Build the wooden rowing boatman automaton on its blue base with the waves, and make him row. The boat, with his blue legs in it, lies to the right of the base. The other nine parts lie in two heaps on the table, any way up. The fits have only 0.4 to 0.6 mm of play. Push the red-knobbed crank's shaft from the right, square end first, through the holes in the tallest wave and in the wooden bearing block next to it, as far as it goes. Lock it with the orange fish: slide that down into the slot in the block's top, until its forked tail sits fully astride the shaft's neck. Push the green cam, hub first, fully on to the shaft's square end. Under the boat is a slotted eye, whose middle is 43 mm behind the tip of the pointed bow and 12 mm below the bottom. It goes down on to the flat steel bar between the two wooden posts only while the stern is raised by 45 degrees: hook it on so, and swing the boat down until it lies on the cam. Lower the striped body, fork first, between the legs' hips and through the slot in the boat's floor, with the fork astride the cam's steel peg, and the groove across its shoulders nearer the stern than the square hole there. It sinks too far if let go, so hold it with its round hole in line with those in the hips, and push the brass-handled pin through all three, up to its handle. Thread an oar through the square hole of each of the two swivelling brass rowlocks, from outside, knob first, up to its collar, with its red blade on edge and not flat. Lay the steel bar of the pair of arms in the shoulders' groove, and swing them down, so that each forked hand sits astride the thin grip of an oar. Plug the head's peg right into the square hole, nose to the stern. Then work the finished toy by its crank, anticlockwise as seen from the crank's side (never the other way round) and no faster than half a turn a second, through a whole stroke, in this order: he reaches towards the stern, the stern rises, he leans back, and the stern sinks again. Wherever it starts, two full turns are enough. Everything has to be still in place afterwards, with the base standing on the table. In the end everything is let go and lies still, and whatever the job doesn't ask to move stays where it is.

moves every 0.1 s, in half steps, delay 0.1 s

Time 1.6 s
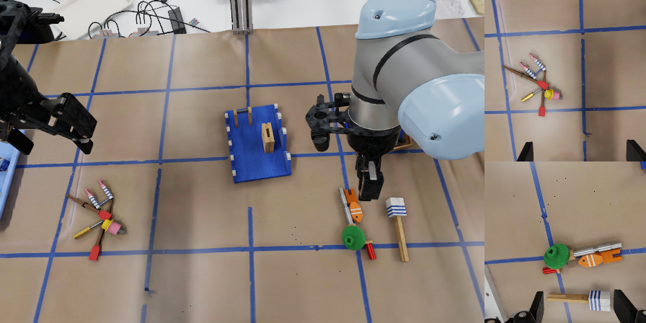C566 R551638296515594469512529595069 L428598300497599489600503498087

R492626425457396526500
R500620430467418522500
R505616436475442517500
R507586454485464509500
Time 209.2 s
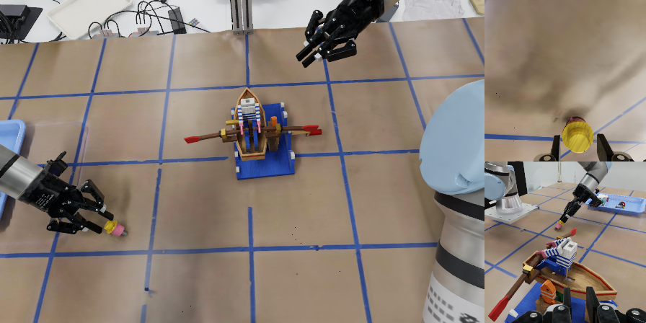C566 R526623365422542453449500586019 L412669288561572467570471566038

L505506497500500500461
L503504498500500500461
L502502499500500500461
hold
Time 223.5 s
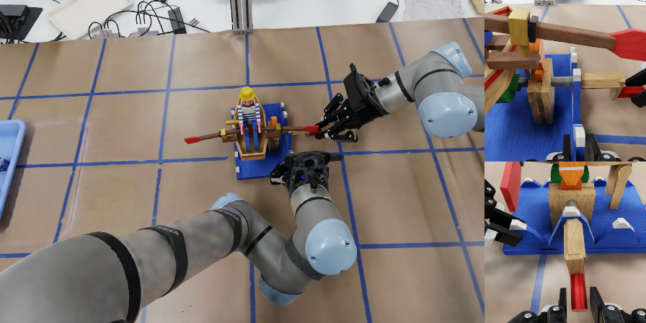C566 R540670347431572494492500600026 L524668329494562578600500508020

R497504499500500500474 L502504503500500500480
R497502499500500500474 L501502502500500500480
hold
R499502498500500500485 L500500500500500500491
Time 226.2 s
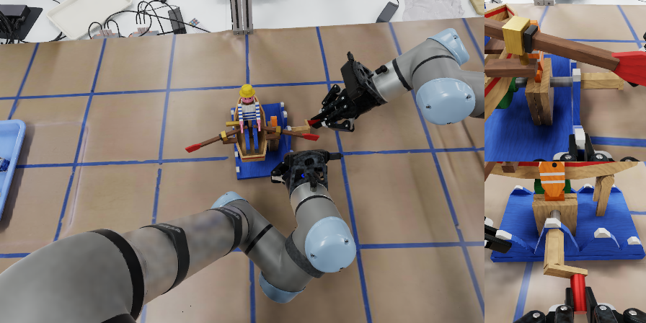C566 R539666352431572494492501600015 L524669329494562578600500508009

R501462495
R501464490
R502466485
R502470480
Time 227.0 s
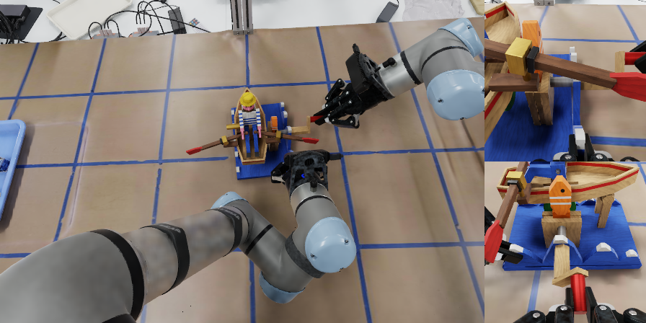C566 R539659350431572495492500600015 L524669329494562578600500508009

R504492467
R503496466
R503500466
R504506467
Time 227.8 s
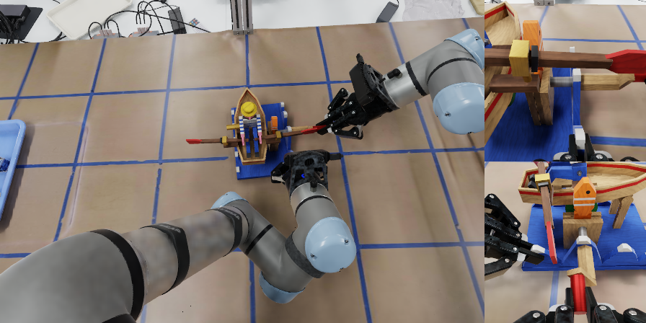C566 R540659342431572495492500600015 L524669329494562578600500508009

R503524482
R503526486
R503528489
R502532492
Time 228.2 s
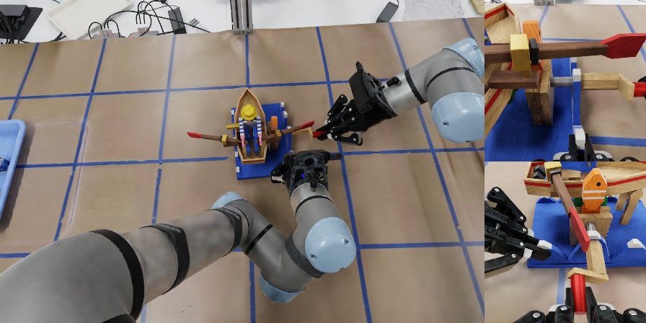C566 R540661340431572495492500600015 L524669329494562578600500508009

R502532499
R502532503
R501532506
R500530512
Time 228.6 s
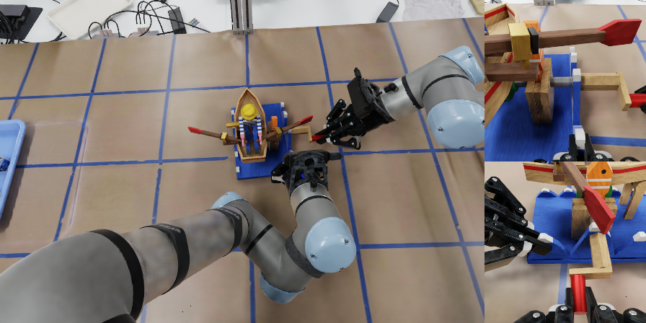C566 R540665339431572495492500600015 L524669329494562578600500508009

R500528516
R500526519
R500522523
R499518526
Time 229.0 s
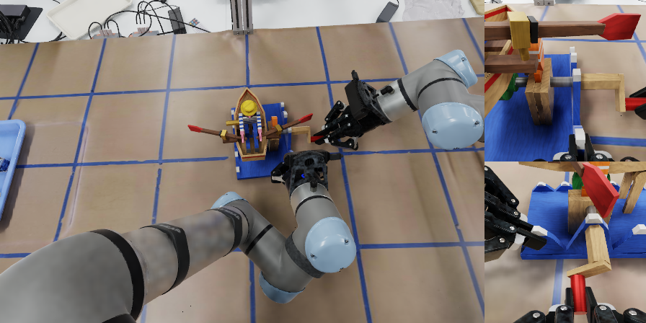C566 R540669341430572495492500600015 L524669329494562578600500508009

R499516529
R500510531
R499506533
R499502533
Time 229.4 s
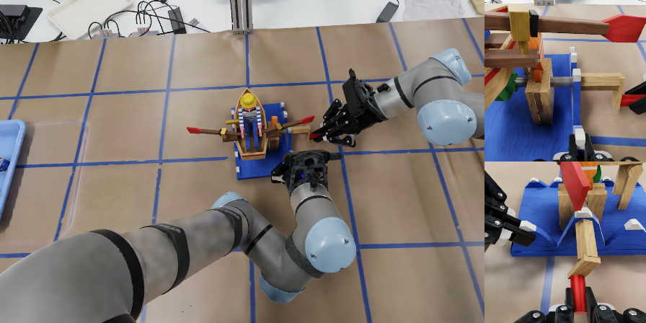C566 R540670344431572495492500600015 L524669329494562578600500508009

R499496533
R498492532
R500488531
R499482529
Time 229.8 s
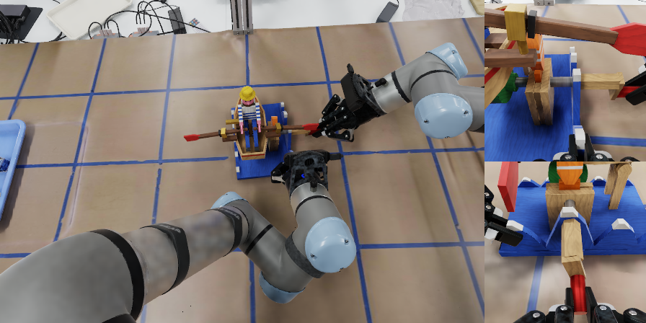C566 R539670348431572494492500600015 L524669329494562578600500508009

R499478526
R498476524
R500472519
R500468516
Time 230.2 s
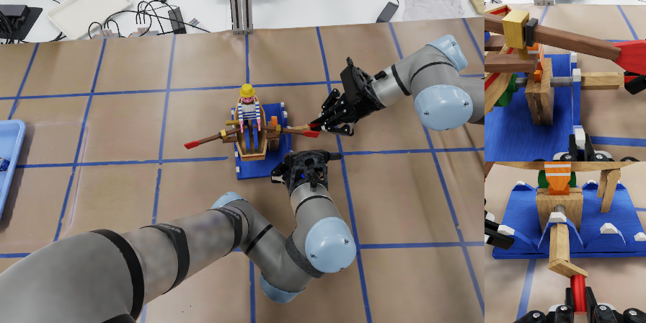C566 R539668351431572494492500600015 L524669329494562578600500508009

R501466513
R501464509
R500460504
R500460500
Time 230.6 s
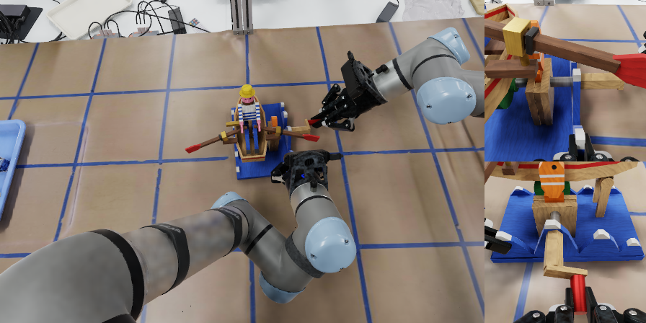C566 R539666352431572494492501600015 L524669329494562578600500508009

R500462493
R502464487
R501468483
R503472477
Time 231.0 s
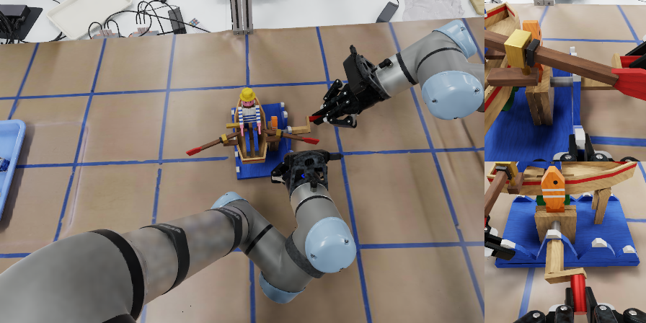C566 R539661352431572495492500600015 L524669329494562578600500508009

R503476475
R504480472
R503484470
R504490467
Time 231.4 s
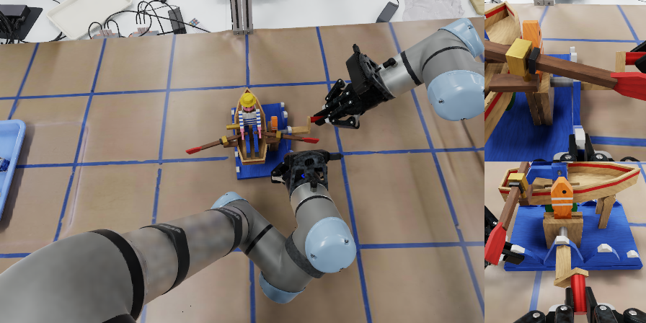C566 R539658349431572495492500600015 L524669329494562578600500508009

R504492467
R504500467
R504504467
R504508467
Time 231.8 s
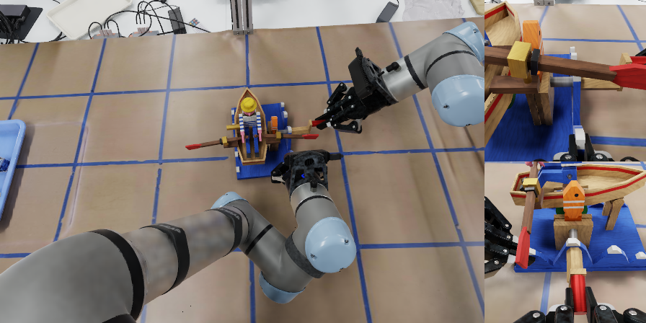C566 R540658346431572495492500600015 L524669329494562578600500508009

R503514470
R504518472
R503520475
R504524479
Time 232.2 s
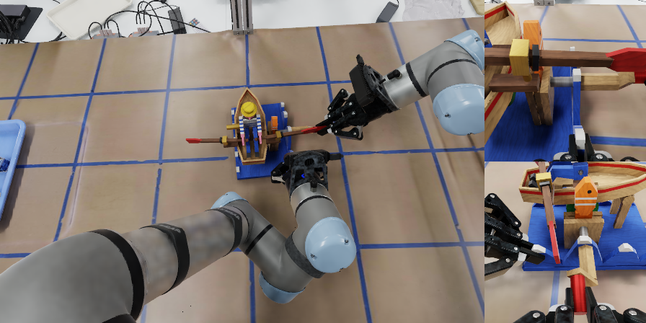C566 R540659342431572495492500600015 L524669329494562578600500508009

R503526482
R503526486
R502528492
R502532496
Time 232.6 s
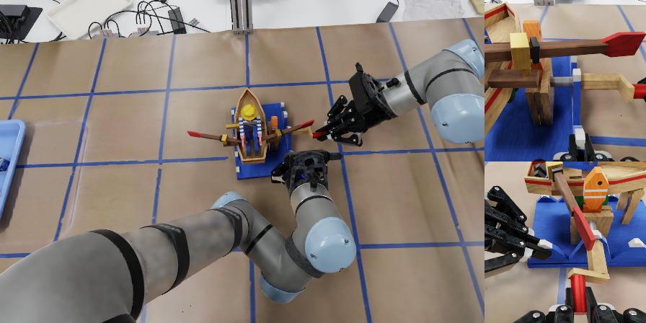C566 R540662339431572495492500600015 L524669329494562578600500508009

R502532499
R501532506
R502530511
R501530513
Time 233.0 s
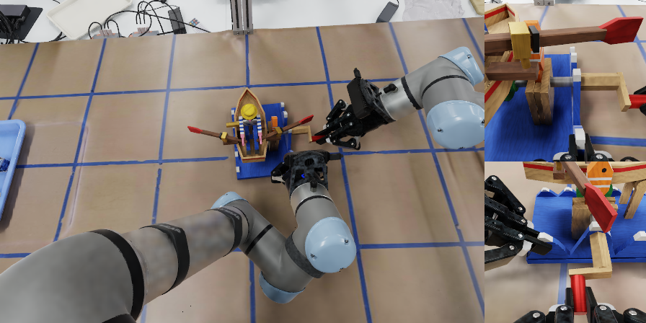C566 R540666339431572495492500600015 L524669329494562578600500508009

R500526519
R500524523
R499520526
R501516528
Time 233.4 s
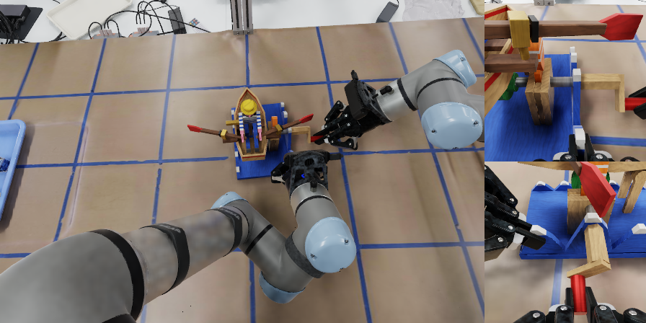C566 R540669341430572495492500600015 L524669329494562578600500508009

R500510531
R500506531
R501504525
R501502518
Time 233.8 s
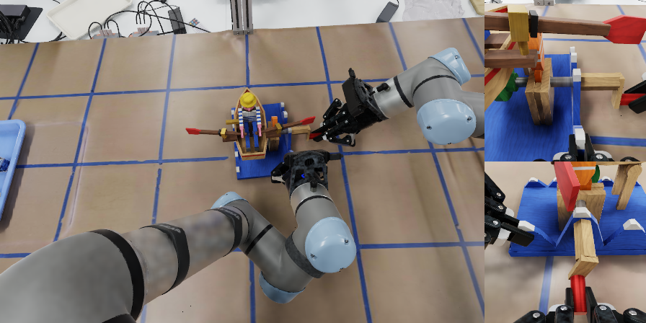C566 R540671344431572494492500600015 L524669329494562578600500508009

R500500512
R501500506
R502500503
hold
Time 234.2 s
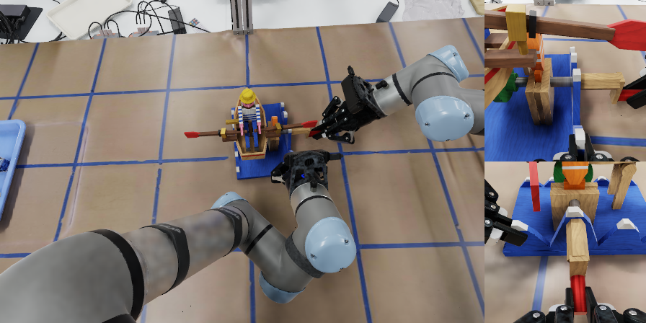C566 R540671346431572494492500600015 L524669329494562578600500508009

hold
hold
R501500502500500500514 L500500500500500500514
R501500502500500500511 L500500500500500500511
R501500502500500500511 L500500500500500500511
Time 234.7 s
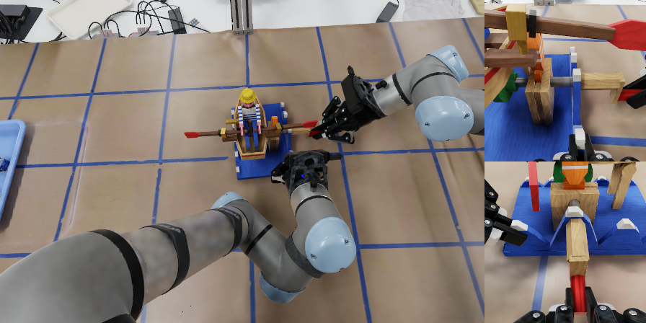C566 R539671346431572494492500600015 L524669329494562578600500508009

R502500503500500500511 L500500500500500500511
L500500500500500500505
R502498503
hold
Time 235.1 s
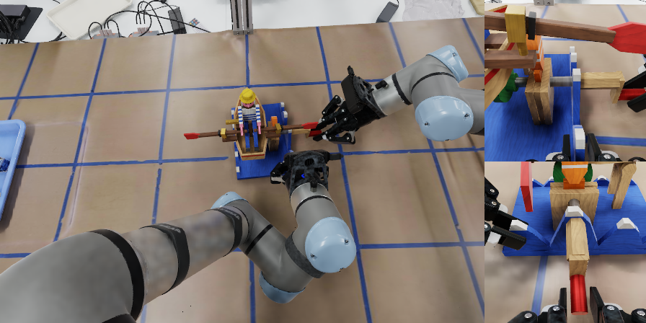C566 R539671346430572494492500600026 L524669329494562578600500508020

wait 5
R509492499 L501492490
R517482501 L500486481
R532464502 L503470463
R544446504 L504452449
R555424506 L505430436
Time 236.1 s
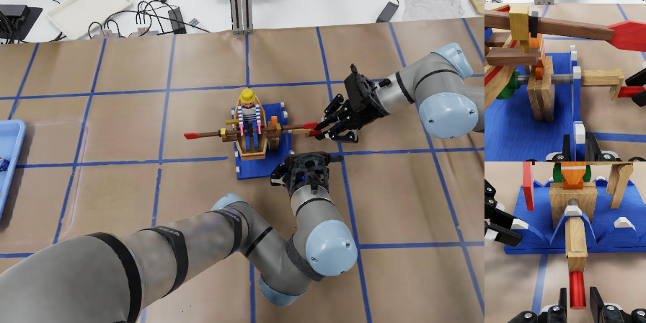C566 R542669346430572494492501600026 L524668327494562578600500508020

R564406505 L506414429
R561398505 L507406430
R557396505 L505402436
R540420504 L504426453
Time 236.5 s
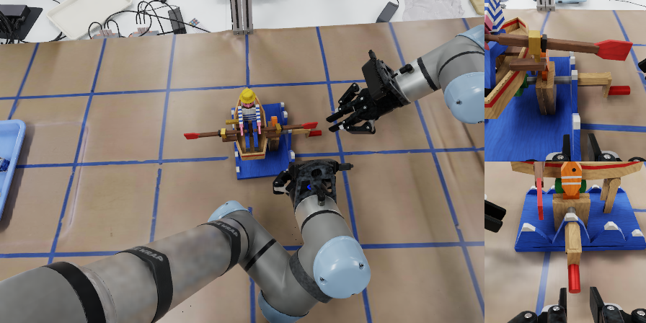C566 R549659347430572494492501600026 L524659319494562578600500508020

R525446503 L503448470
R514468501 L501468483
R507484500 L500482493
R503490501 L500490496
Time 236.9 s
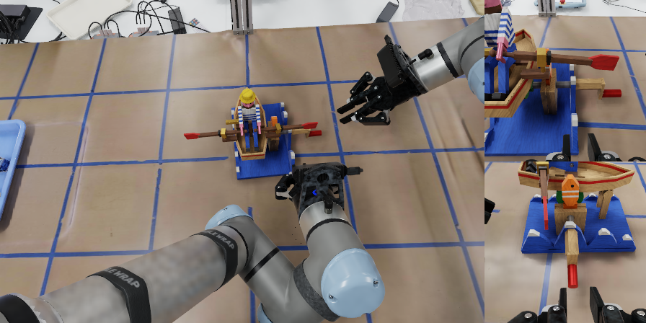C566 R552652347430572494492500600026 L525652315494562578600500508020

R500494500 L501494497
R500496500 L502496499
L500496500
hold
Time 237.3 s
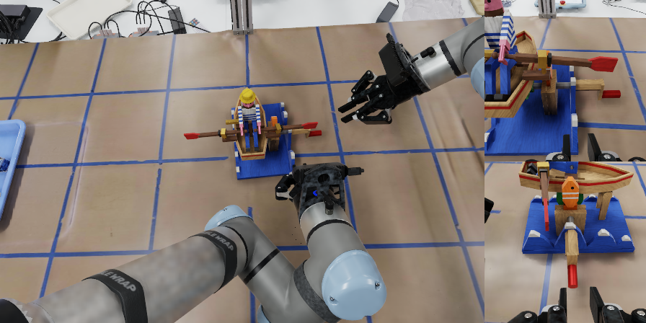C566 R553651347430572494492500600026 L525651314494562578600500508020

hold
hold
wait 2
L484472505493508511500
L466440509487514522500
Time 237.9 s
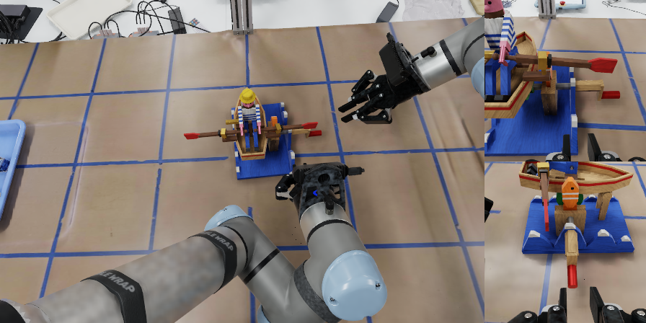C566 R553651347431572495492500600026 L525651314494562578600500508020

L433410517473530540500
L407386524461542554500
L382384530450556563480
L367388532442564566480
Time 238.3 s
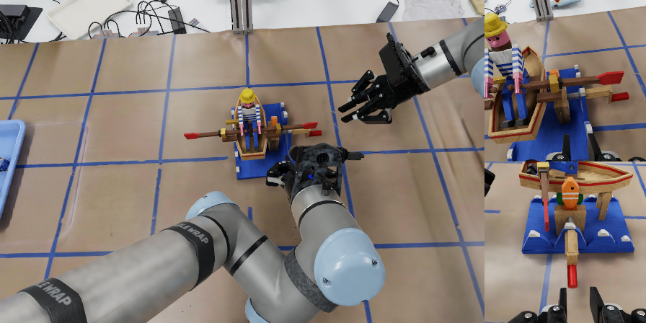C566 R553651347431572495492500600026 L520644316493566574599511500020

L356402533438572563480
L352414534435578558490
L348436534434584549492
L345452534433588541500
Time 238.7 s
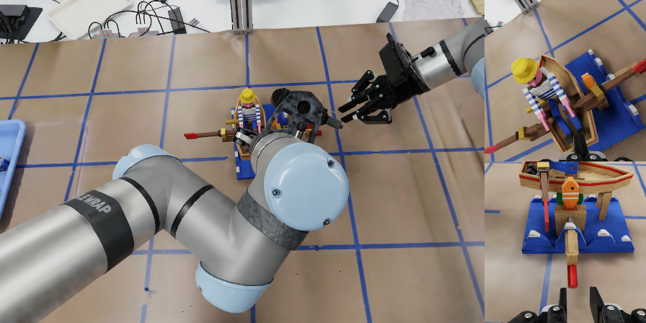C566 R553651347431572495492500600026 L504631320490581558588534468001

L341476536433594529500
L338496538435598521500
L335524540439602507500
L331548542442604498500
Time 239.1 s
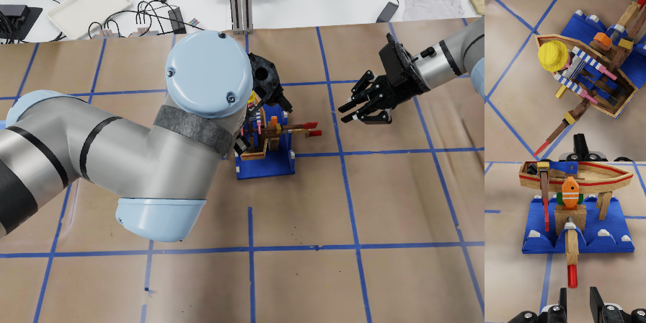C566 R553651347431572494492500600026 L482627326494594534559531425001

L333578541451602485500
L336600541457598475500
L355628539467590469500
L374646535475580466500
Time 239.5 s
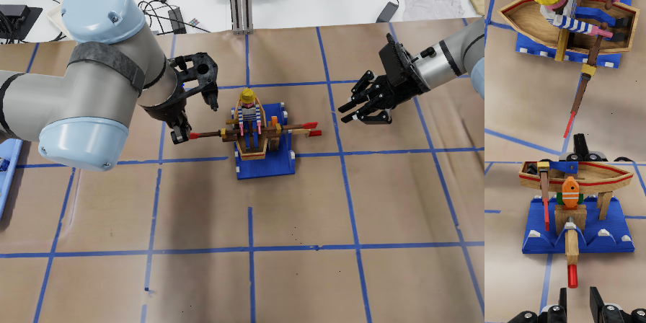C566 R553651347431572494492500600026 L462634331507599511522510403001

L439612523485558472500
L502574511490536480500
L525540503495520489500
L531518500499510494500
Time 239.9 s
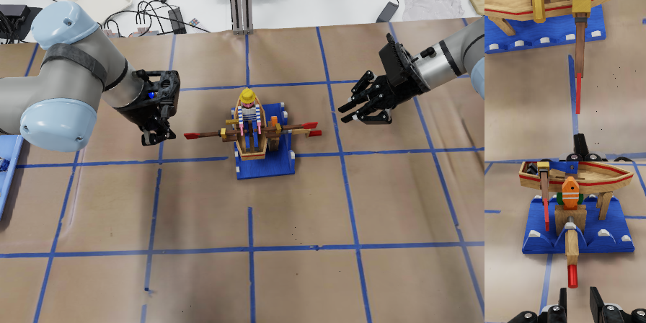C566 R553651347431572494492500600026 L453648334520598500496501400001

L522508501
L513504502
L507504500
L505504501
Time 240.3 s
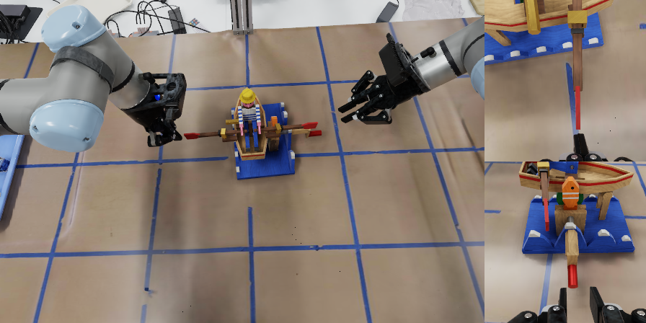C566 R553651347431572494492500600026 L455649334522598499493500400001

L503502501
hold
hold
hold
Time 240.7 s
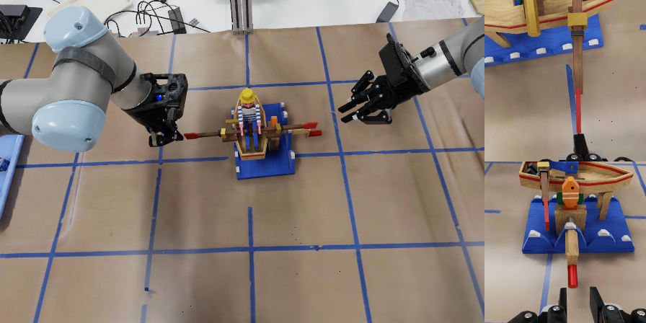C566 R553651347431572494492500600026 L456650334522598499493500400001

hold
L504500500
L509498499
L512498500
L513498499
L512498500
L511498498
L509498499
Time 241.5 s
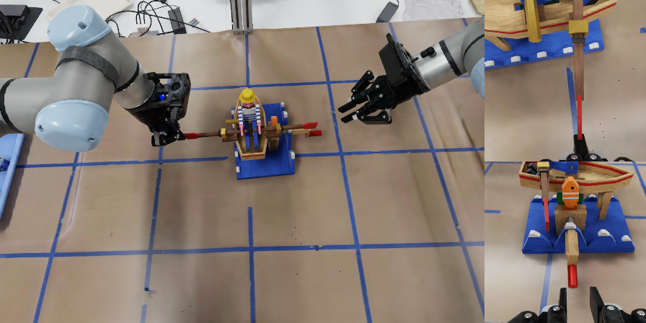C566 R553651347431572494492500600026 L458649334522598499492501400001

L509498499
L506498499
L504500500
hold
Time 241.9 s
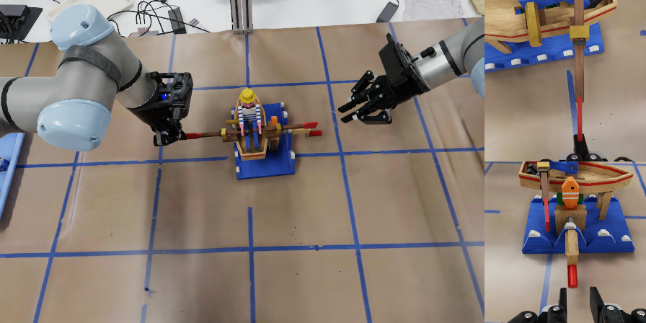C566 R553651347431572494492500600026 L459649334522598499493501400001

hold
L493502500
L486504499
L463500501499500498530
L444496504499500498530
L429482503499500498530
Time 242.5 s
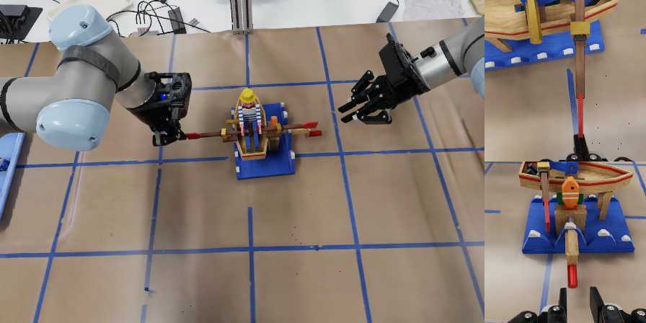C566 R553651347431572494492500600026 L457649334522598499493500400001

L420468504500500500530
L438470502500500500517
L456476501
L473482502
